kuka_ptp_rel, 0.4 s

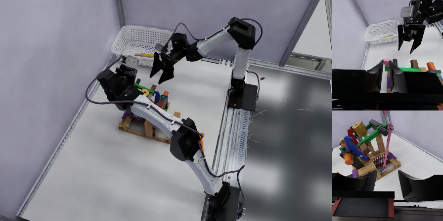R joints 3 93 49 30 -55 -5, 406 -145 184, 52 85 -13, 84 -53 -12, 60. L joints -21 129 133 -31 65 37, 476 -31 298, 4 -98 -18, -98 0 -21, 16. Camera 126 621 1074, 16 -55 -82, -96 -28 -1

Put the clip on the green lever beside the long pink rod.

R: GRIP(59.5)
L: PTP_REL {A1 0.00, A2 0.12, A3 0.20, A4 -0.51, A5 0.26, A6 0.71}
L: GRIP(0.1)
